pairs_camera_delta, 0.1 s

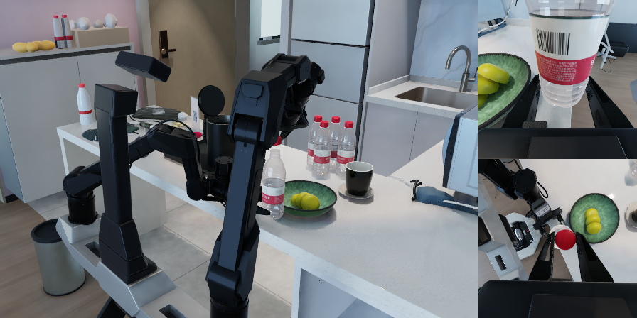R 97 -56 1088, -20 50 84, 94 -15 31, 30. L 94 136 1167, 83 23 -51, -56 30 -77, 62. Camera 644, 0 -92 -38

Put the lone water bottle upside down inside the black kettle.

R: position x=+0 y=+0 z=+0 rotation rx=-0.9 ry=-0.4 rz=+0.8 grip=-30 | L: position x=+1 y=-6 z=-2 rotation rx=-0.1 ry=+0.3 rz=-0.8 grip=-40
